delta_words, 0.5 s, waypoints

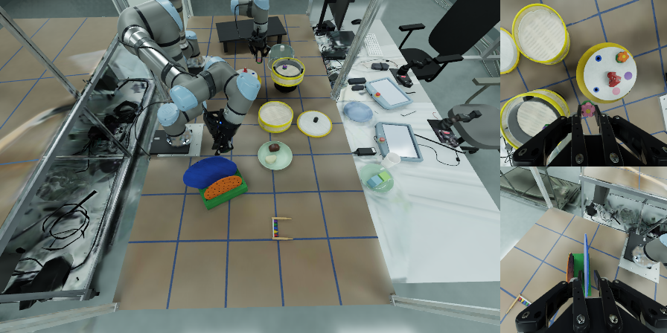R -145 672 457, -45 86 -21, -45 -2 89, 30. L 51 753 1193, 0 100 1, -95 0 30, 30. Camera 998, -1 87 49, 100 1 0

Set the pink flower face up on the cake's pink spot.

R right 0 close 1 L left 98 up 7 away 10 ccw 14 close 29
